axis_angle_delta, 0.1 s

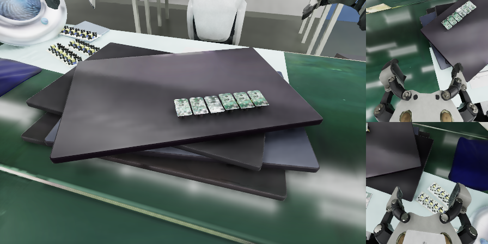R 384 -347 169, 76 20 -62, 26 -97 1, 120. L 350 348 188, 76 -15 -63, -20 -98 -2, 120. Camera 955 150 364, -70 -19 -68, -27 96 1

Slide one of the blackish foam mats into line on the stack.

right position: 1.8 0.4 -1.0; rotation: -0.30 0.30 0.91 1.5
left position: 0.2 -0.2 -0.7; rotation: 0.01 0.24 0.97 2.0
